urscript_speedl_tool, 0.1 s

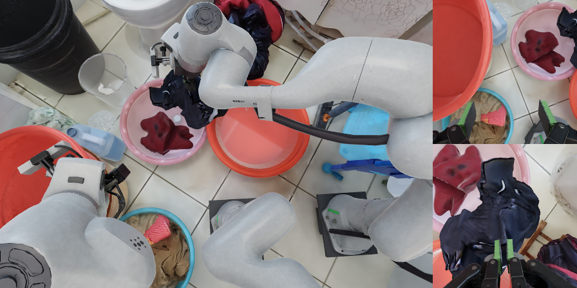R -87 701 383, -22 96 15, -12 -18 98, 10. L -256 544 24, -23 93 30, 79 0 62, 88. Camera 1069, 2 98 22, 100 -2 0

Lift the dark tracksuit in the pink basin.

speedl(in_tool([-0.128, -0.024, -0.043, -0.02, 0.00, 0.19]), a=5) # right
rq_move(255) # right
speedl(in_tool([0.000, 0.000, 0.000, 0.00, 0.00, 0.00]), a=5) # left
rq_move(0) # left
